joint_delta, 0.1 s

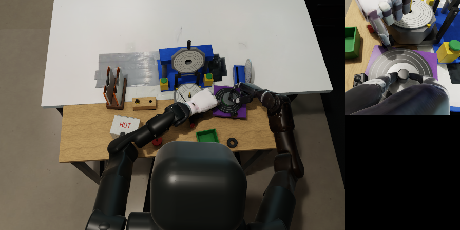R joints -48 -32 16 25 -23 7 52, 547 -184 88, -5 70 -71, 99 11 3, 17, tips -19 88 180, -20 125 190, -27 87 128, -44 92 126, -64 97 121. L joints -55 9 -49 19 52 -2 -22, 502 -111 72, 19 -30 -93, 50 -79 35, 18, tips -2 106 162, -4 150 168, 13 111 115, 30 104 112, 46 110 111. Camera -16 42 1180, 40 1 -92, 5 -100 1

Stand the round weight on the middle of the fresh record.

R513499515512491503508483t500500500i500499500 L513520501471498502484482t500500500i500499500
